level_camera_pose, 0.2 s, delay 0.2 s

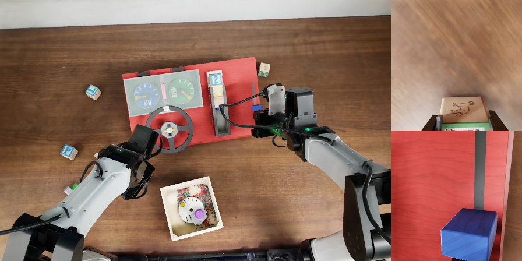R 179 835 363, -41 74 53, 91 28 31, 0. L -158 861 186, -13 99 8, 60 1 80, 28. Camera 895, 1 93 36, 100 -1 0
R545709341459574553591528531000 L461715296487599508560501580028

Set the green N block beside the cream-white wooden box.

L461715296487599508560501580054
